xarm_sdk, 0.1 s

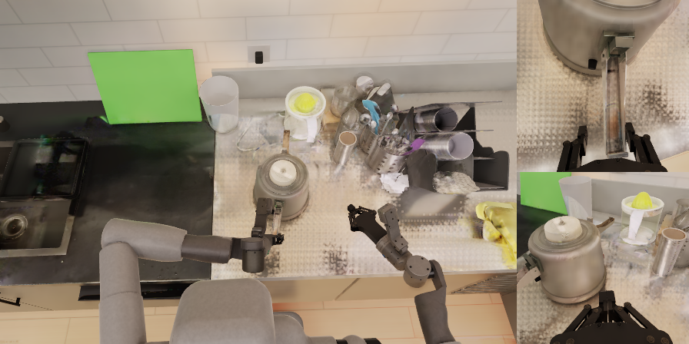R 412 -326 214, 84 48 -26, 50 -87 0, 0. L 366 -85 114, 48 -24 -85, -17 -97 18, 47. Camera 4 -46 1222, 47 0 -88, -3 -100 -1
right.set_servo_cartesian([411.7, -325.8, 213.6, -179.3, -74.9, 29.2])
right.set_gripper_position(0)
left.set_servo_cartesian([366.2, -84.8, 114.4, 168.1, -30.0, -3.7])
left.set_gripper_position(555)

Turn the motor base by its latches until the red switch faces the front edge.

left.set_servo_cartesian([382.4, -53.6, 110.4, 171.5, -30.5, -4.3])
left.set_gripper_position(508)
